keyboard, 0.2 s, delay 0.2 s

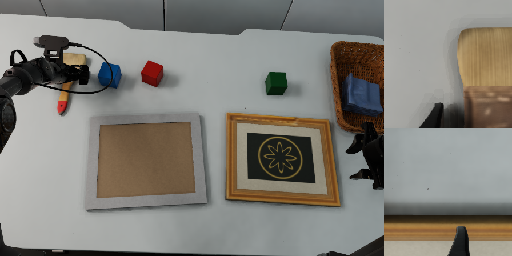R 464 787 270, -16 99 0, -5 -1 -100, 63. L -314 836 550, 2 84 54, 100 0 -5, 98. Camera 852, 5 91 42, 100 -6 0

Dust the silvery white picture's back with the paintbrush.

L> a1
